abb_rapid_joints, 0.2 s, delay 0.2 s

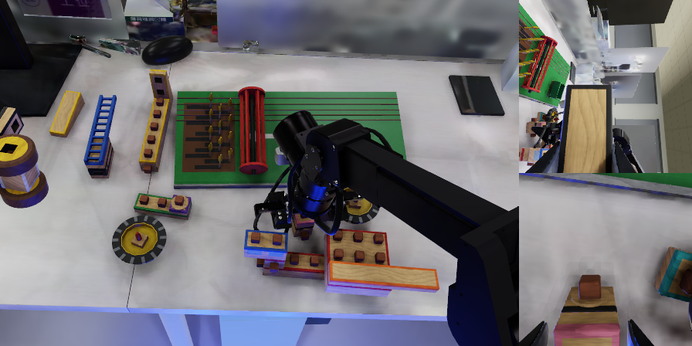R joints 31 120 95 -54 4 17, 377 -76 36, 15 4 -99, 25 -97 0, 48. L joints 38 66 39 21 80 -79, 313 322 262, 74 -68 -6, 1 -7 100, 31. Camera -1 -2 701, 57 1 -82, 8 -100 4
T_ROB_R: MoveAbsJ [31.5,120.4,94.7,-54.0,3.6,17.5], vmax, fine, tool0;
T_ROB_R: g_MoveTo 48.3;
T_ROB_L: MoveAbsJ [37.6,66.2,38.7,21.0,79.9,-79.2], vmax, fine, tool0;
T_ROB_L: g_MoveTo 31.1;

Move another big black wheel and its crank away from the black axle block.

T_ROB_R: MoveAbsJ [28.8,107.0,86.3,-50.5,8.1,20.7], vmax, fine, tool0;
T_ROB_R: g_MoveTo 31.5;
T_ROB_L: g_MoveTo 0.0;
